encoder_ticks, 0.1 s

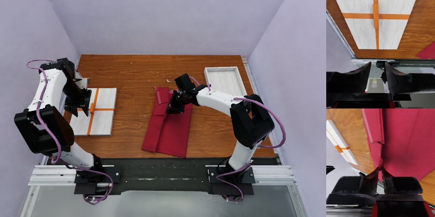R joints 34 106 68 -23 -15 51, 306 -18 70, 25 47 -85, -17 -84 -52, 11. L joints 13 95 83 -79 -1 14, 247 381 148, -1 0 -100, 1 -100 0, 44. Camera -118 20 844, 49 -1 -87, 0 -100 2
2433,3249,2817,1784,1872,2633,11,2201,3134,2996,1153,2035,2204,44

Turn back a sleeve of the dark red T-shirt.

2408,3226,2744,1977,1792,2640,0,2201,3134,2996,1153,2035,2204,44
